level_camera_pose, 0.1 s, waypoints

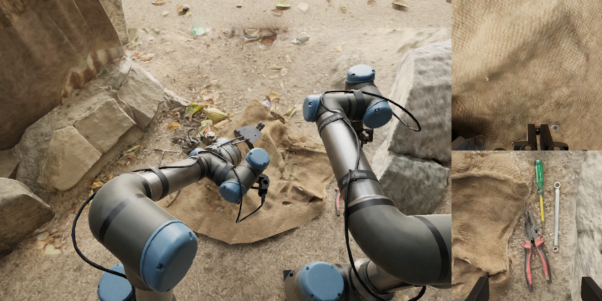R 445 828 566, 21 97 -14, 92 -24 -31, 87. L 22 1034 457, -24 97 -2, -15 -5 -99, 8. Camera 1110, -1 83 55, 100 1 0
R611707392521597486592476469087 L505759364476597498485495401008

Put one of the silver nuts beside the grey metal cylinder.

R611707392521597485592476469088 L506759365477597499484495401000
